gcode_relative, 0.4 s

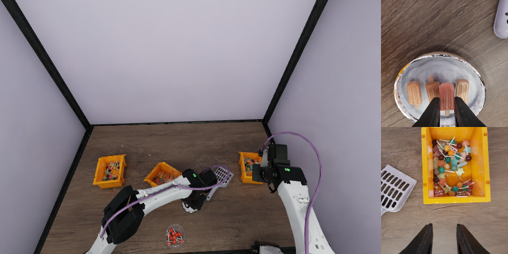R 289 -351 177, 48 -8 -87, -16 -99 0, 21. L 229 -66 31, 5 -2 -100, -58 -81 -2, 12. Camera -55 -30 873, 66 -5 -75, -5 -100 1

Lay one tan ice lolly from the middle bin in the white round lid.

T2 G91 G1 X-0.9 Y0.1 Z-0.8 A0.0 B0.1 C0.0 S27.4
